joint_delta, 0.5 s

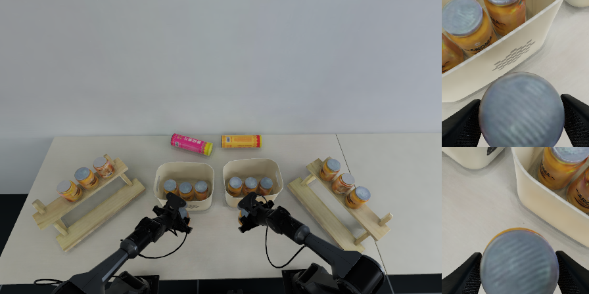R joints 39 75 -39 1 30 -1, 237 -113 143, 39 30 -87, 62 -79 0, 63. L joints -31 70 -31 -2 23 10, 241 154 140, 44 -28 -85, -55 -84 -1, 63. Camera -84 21 1085, 57 -3 -82, -4 -100 1

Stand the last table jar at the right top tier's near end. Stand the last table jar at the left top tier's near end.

R360369518528628445459 L733388488355647751459
